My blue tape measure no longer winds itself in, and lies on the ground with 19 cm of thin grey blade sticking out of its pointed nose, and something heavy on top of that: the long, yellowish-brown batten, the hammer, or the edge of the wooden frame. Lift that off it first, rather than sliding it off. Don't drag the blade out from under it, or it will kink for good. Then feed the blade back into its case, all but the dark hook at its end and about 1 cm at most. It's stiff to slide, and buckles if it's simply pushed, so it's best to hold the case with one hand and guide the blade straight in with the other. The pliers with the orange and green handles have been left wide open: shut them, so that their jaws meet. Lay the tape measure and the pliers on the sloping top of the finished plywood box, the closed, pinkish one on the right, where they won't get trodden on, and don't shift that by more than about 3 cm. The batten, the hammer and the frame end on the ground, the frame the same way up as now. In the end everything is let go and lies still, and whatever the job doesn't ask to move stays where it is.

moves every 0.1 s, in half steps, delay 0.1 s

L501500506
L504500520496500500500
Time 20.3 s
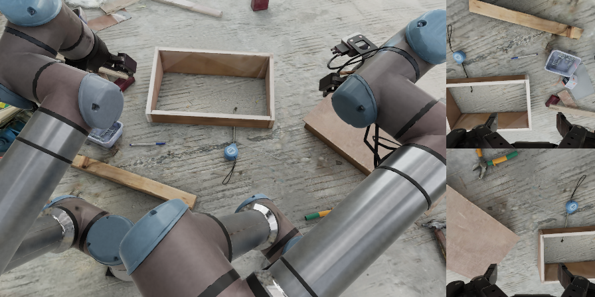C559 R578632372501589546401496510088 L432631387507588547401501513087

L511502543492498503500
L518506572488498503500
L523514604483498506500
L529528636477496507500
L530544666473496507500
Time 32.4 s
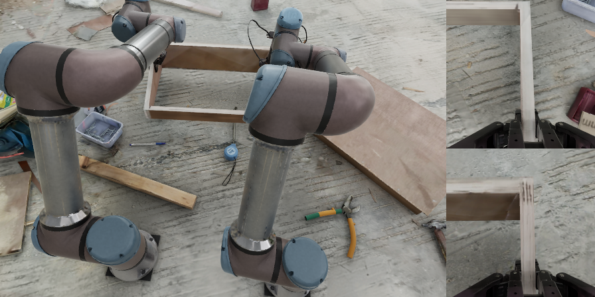C559 R555703465501597523600500495019 L432704470500600499400500506019

hold
hold
hold
hold
hold
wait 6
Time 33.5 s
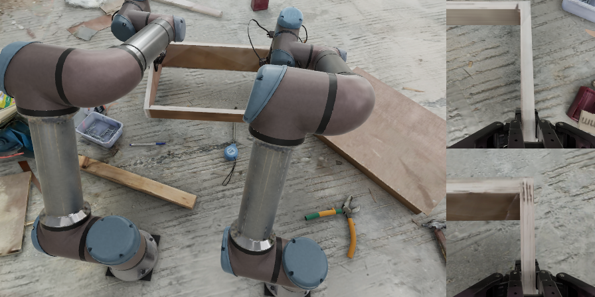C559 R555703465501597524600500495019 L432703470500600500400500505019

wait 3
R501500508 L501498508
R500498518 L500498518
R501498528 L501498528
R502496538 L502496538
R503498542 L503498542
R503498544 L503498544
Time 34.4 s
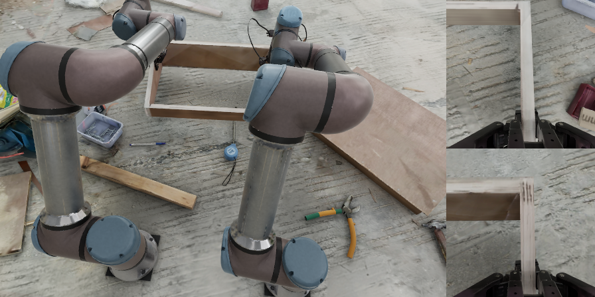C559 R555703468501597523600500495019 L432703473500600499400500505019

R503498544 L503498544
R503498546 L501498546
R501498546 L501498546
R501498546 L501498546
R501498546 L501496546
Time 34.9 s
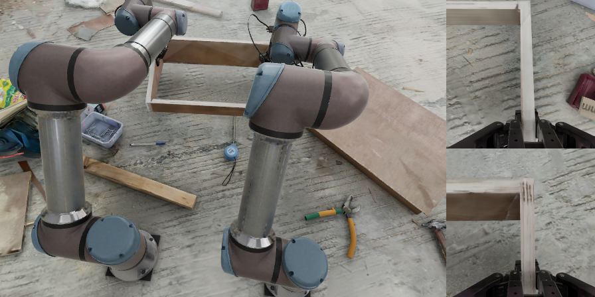C559 R556703474501597523600500495019 L432704480500600499400500505019

R503498546 L503496546
R503498544 L503496544
R503498544 L503496544
R503498544 L503498544
R503498546 L503498546
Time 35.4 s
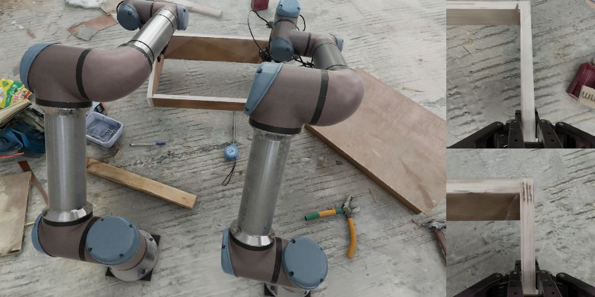C559 R556703481501597523600500495019 L433703486500600499400500505019

R503498546 L501498546
R503498546 L501498546
R503498546 L501498546
R503498544 L501498544
R503498544 L503496544
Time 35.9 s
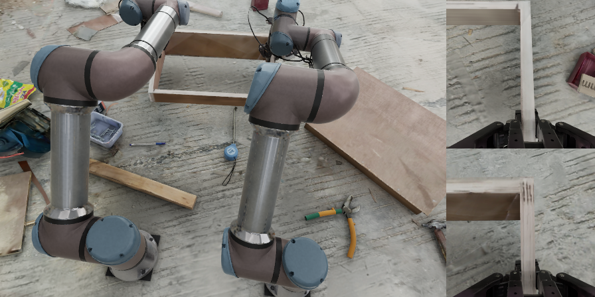C559 R556703487501597523600500495019 L433704493500600499400500505019

R503498544 L503496544
R503498546 L503498544
R503500546 L501498544
R503506544 L501504542
R502510540 L500510540
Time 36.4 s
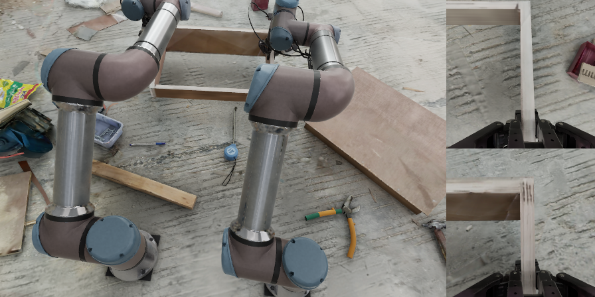C559 R557703494501597523600500495019 L433704499500600499400500505019

R501520532 L501518532
R503528524 L501526524
R502534516 L500532516
R501538510 L501536510
R501536506 L501534508
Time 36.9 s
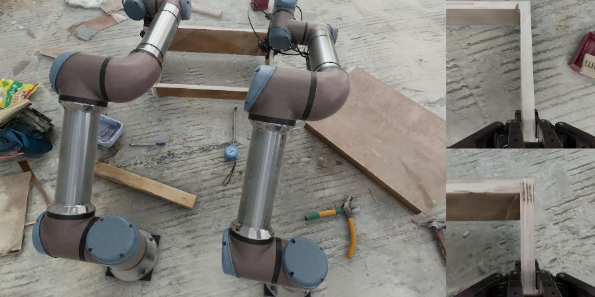C559 R557706498501597523600500495019 L433707503500600499400500505019

R500532504 L500532504
R500530502 L500530502
R500526500 L500526500
R500518500502500500531 L500518500500500500531
R500512500502500500531 L500512500500500500531
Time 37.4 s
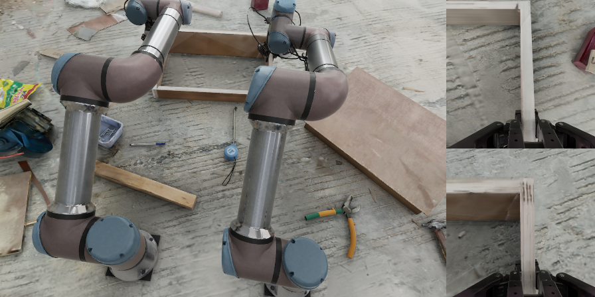C559 R557711499501597524600500495019 L434711504500600500400500505019

R500506500502500500531 L500506500500500500531
R502502500500500500531 L500502500500500500531
R502502500500500500526 L500502500500500500527
R502500500500500500512 L500502500500500500511
hold
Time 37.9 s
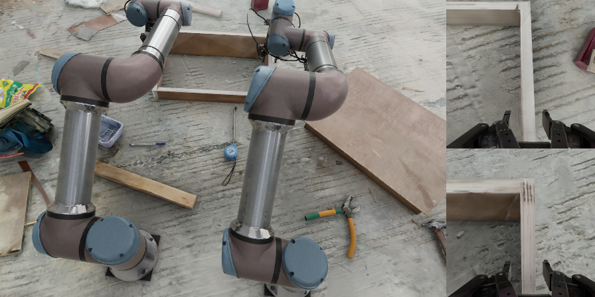C559 R557712499501597524600500495050 L434713504500600500400500505050

hold
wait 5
R500490500500500500526 L500490500500500500526
R500480500500500500526 L500480500500500500526
R500470500500500500526 L500470500500500500526
R500460502500500500526 L500460500500500500526
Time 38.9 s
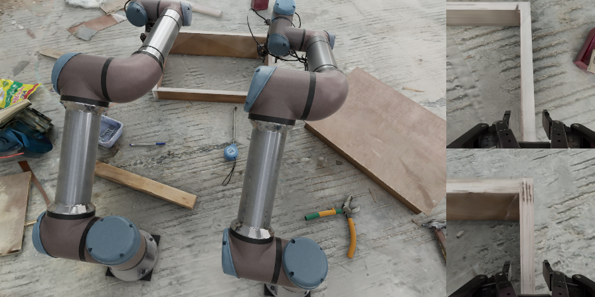C559 R557712499501597524600500495056 L433712504500600499400500505055

R500456502500500500515 L500454502502500500515
R500456500 L500450502
R500454500 L500448502
R500454500 L500448502
R500456500 L500450500
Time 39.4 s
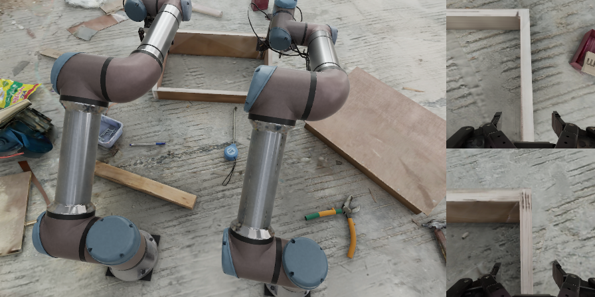C559 R557706499501597524600500495076 L433707504500600499400500505075

R500460500 L500452500
R500470500 L500462500
R500480500 L500472502
R500488500 L500480502
R500492502 L500486502
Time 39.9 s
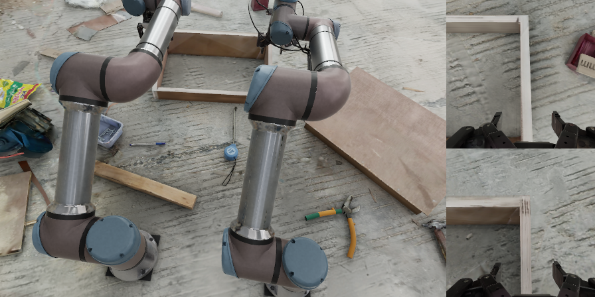C559 R557701499501597524600500495076 L433702504500600500400500505075

R500496502 L500488502
R500498502 L500490500
L500492500
L500494500
L500494500
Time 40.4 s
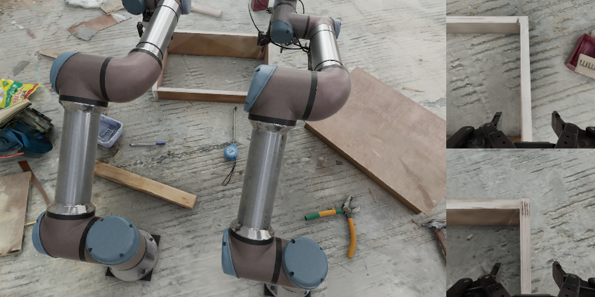C559 R557700499501597524600500495076 L433701504500600500400500505075

R498504498
R498504498
R498504498
hold
hold
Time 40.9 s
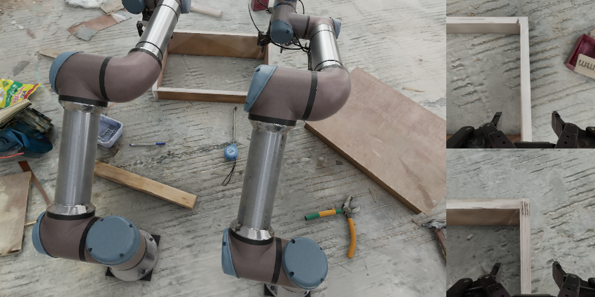C559 R557700499501597524600500495076 L433700504500600500400500505075

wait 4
R500498498
R491498493
R480500482502500498500
R464500468
R450502451506500497500
